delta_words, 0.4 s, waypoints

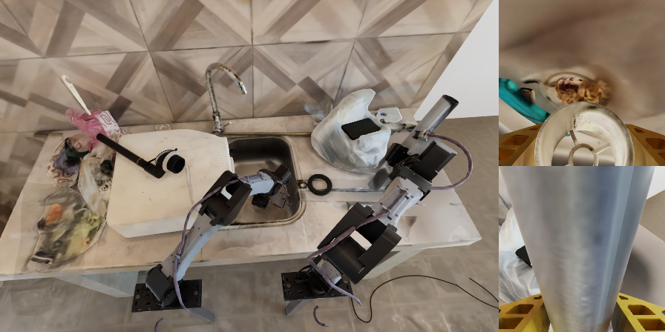R 456 667 486, 30 48 83, 89 17 -42, 42. L 21 1033 533, -18 93 32, -34 25 -91, 53. Camera 908, -2 83 55, 100 3 0

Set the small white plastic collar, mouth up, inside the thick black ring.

R right 0 tipaway 0 close 42 L right 3 up 87 near 5 tipnear 1 ccw 5 tipright 10 close 42
